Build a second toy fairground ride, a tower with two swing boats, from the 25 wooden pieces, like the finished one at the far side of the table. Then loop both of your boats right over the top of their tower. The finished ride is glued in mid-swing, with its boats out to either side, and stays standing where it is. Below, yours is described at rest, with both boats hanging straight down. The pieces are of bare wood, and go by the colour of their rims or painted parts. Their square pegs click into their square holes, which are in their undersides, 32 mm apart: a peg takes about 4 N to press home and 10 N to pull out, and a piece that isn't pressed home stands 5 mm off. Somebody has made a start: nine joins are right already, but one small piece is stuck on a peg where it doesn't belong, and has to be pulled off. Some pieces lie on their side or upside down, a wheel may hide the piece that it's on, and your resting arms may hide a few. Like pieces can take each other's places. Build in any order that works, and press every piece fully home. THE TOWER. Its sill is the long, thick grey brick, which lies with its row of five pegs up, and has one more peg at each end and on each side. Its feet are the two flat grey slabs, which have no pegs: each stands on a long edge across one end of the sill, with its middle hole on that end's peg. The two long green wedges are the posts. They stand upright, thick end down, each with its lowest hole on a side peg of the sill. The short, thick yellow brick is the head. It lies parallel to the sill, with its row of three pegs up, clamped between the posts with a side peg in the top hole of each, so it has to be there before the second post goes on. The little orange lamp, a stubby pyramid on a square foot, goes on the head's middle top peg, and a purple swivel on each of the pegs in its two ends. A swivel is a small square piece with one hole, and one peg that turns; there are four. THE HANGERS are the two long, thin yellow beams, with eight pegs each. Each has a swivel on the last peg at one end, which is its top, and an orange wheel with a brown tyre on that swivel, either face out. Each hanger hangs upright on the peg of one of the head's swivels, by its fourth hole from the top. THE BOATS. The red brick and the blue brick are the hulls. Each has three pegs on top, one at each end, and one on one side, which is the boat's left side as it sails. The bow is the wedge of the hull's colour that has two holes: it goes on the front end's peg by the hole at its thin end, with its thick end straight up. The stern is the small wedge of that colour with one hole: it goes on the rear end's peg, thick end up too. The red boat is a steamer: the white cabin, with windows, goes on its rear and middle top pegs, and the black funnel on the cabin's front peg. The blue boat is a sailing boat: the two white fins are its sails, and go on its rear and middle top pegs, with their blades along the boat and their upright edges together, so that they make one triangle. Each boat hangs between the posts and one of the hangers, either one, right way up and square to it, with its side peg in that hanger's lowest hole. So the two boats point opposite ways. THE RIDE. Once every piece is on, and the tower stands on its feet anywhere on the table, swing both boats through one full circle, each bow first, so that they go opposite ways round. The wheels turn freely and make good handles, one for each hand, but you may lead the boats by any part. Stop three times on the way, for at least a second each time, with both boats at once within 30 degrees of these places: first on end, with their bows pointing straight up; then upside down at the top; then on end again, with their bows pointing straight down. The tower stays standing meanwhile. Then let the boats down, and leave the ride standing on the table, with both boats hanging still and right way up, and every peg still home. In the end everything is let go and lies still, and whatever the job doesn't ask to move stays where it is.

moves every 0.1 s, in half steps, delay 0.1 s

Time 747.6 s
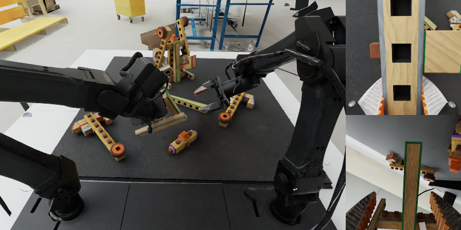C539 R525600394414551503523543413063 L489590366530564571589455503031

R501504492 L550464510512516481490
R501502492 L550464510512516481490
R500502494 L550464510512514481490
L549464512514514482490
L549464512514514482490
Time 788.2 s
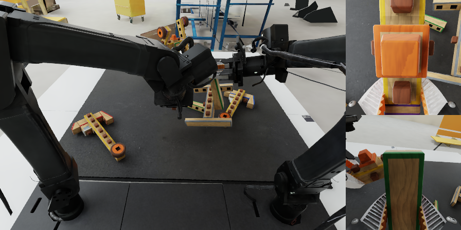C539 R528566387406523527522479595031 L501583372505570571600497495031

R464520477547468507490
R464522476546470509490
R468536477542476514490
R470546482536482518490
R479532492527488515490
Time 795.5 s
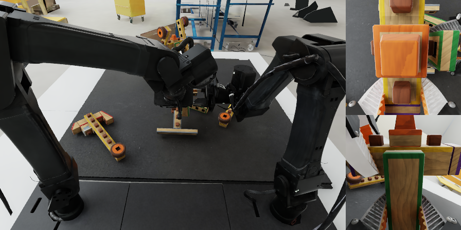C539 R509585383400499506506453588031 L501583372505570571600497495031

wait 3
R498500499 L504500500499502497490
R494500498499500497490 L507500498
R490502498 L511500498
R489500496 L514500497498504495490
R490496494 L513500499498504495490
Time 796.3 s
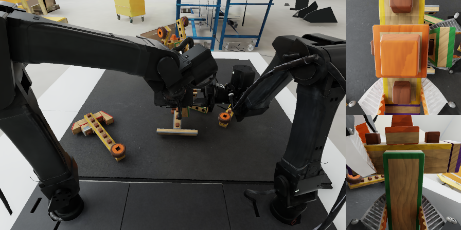C539 R509586384400500506506455589031 L501583372505570571600498495031

R491494496 L513500499498504495490
R493494497 L515498499498504495490
R493494497506498500490 L515498499498504493490
R493494497506498500490 L515498499498504493490
R493492495506498500490 L515498499498504493490
R493494495506498500490 L515498499498504493490
R493494495 L515498499498504493490
R493494495 L515500499498504493490
R493494495 L515500499498504493490
R493494495506498500490 L515498499498504495490
R493494495506498500490 L515498499500504496490
R493494495 L515498499500504496490
R493494495 L515498499500504494490
R493494495 L515498499500504496490
R493494495 L515498499500504496490
R495494496 L517498500500504494490
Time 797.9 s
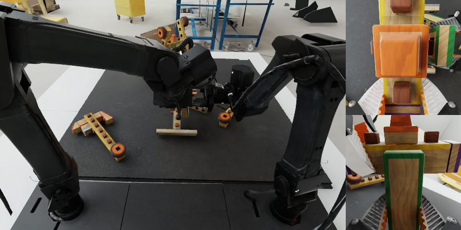C539 R509586384400500506506455589031 L501583372505571571600498495031

R495496496 L517498500500504494490
R495496496 L517498500500504494490
R497496497 L519498501500504494490
R497496497 L519498501500504494490
R498496495 L519498501500504494490
R498496495 L519498501500504494490
R498496495 L519498501500504494490
R495488490506494502490 L525496501499504491490
R495482485507492503490 L530496501500506489490
R494478483511490504490 L533494502500506489490
R494478483511490504490 L533492502500506489490
R493474480514488503490 L538492502501508487490
R492470476516486504490 L542490501501508485490
R491466473519484505490 L547490501500510483490
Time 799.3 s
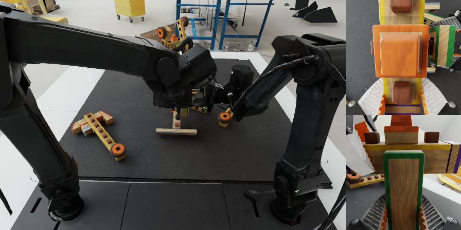C539 R508586384400500506506453588031 L500583371505571571600498495031

R490466470517482506490 L549490502500510483490
R491470473515484506490 L547490501500510483490
R493470474515484506490 L538492502501508487490
R493470474515484506490 L538492502501508487490
R493470474515484506490 L538492502501508487490
R493470474515484506490 L538492502501508487490
R493470474515484506490 L538492502501508487490
R493470474515484506490 L538492502501508487490
R493470474515484506490 L538492502501508487490
R495478481509490504490 L546484498502510484490
R494482487506494502490 L552478499501512481490
R493486491504496501490 L556474498502514477490
R493486491 L557474496502514477490
R494490493499498502490 L562470496503514475490
R494494498497500501490 L566466495504516474490
R494498500494502500490 L571460495504516472490
R494502504492504499490 L573458494505518470490
R493504506492506499490 L575454495505518470490
R493502506492506499490 L575454495505518470490
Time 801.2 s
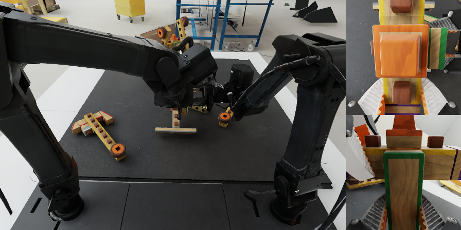C539 R508585383400499505505452588031 L502583371507570571600496494031

R495504507492506499490 L575454495505518470490
R495504507492506499490 L575454495505516470490
R495502507492506499490 L573456494505516470490
R495504507493506497490 L573456494505516470490
R495504507494506498490 L573456494505516470490
R495504507492506499490 L573456494505516470490
R495504507494506500490 L571456493505516470490
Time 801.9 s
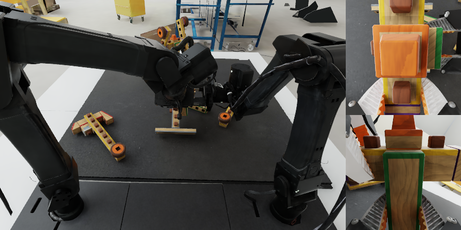C539 R508585383400500505505453588031 L502583372508570571600496493031

R496504505494506498490 L571456493505516470490
R500500506496506499490 L552462499507510477490
R503498508498506499490 L535466503507504481490
R504496506 L523470507508500486490
R504498506498504499490 L522470504507500488490
R507496505500504500490 L512474507506498490490
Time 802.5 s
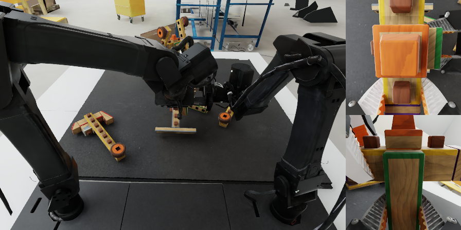C539 R508584383400500506505453588031 L502582372508570571600496493031

R509496505 L505476508507496494490
R509494505 L499478508506494496490
R509494505502504501490 L494478510508492497490
R511492504 L489480513507492498490
R511492504 L482482512508490501490
R513492505 L477484515507488503490
R513492505 L475484514507488503490
R513490505 L475484514507488503490
R513490505 L475484514507488503490
R513490505 L475484514507488503490
R513490505 L475484514507488503490
R513490505 L475484514507488503490
R511492504 L478484513507488503490
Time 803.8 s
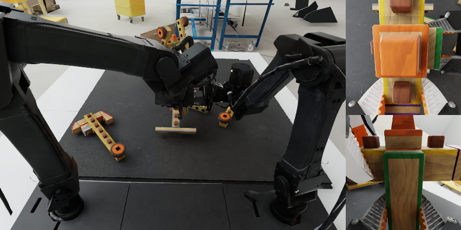C539 R508584383400500506506453588031 L502582372508569572600495494031

R508494501 L479486511507490505490
R508496501 L479488509505490504490
R508498501 L479490509505490504490
R508498501 L479490509505490504490
R508498501 L479490509505490504490
R508498501 L479490509505490504490
R508498501 L479490509505490504490
R508498501 L480490507505490504490
R509500499 L482492508505492504490
R509500499 L482492508505492504490
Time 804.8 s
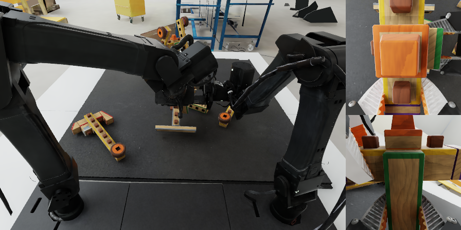C539 R508583384400500508507451587031 L502581372508569572600495494031

R509502499 L482494508505492504490
R509502499 L482494508505492504490
R507502498 L490496505501496503533
R509502499 L500500500500500500533
R507502498 L505504498498504499522
R504502495 L512510490494510500500
